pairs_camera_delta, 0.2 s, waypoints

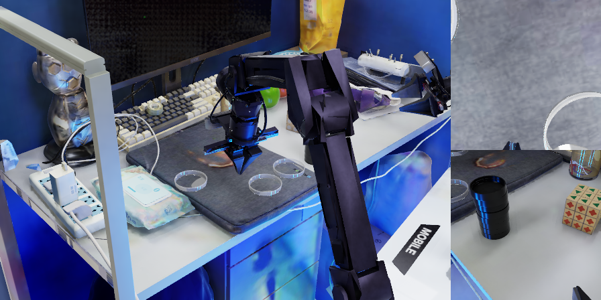R 423 -115 1352, -95 27 17, 2 -49 87, 72. L 28 41 1190, -8 77 64, 88 -24 40, 0. Camera 725, 0 -86 -51

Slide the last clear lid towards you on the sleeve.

R: position x=+0 y=+0 z=+0 grip=+1 | L: position x=-33 y=-3 z=-2 rotation rx=+0.5 ry=-1.8 rz=-0.6
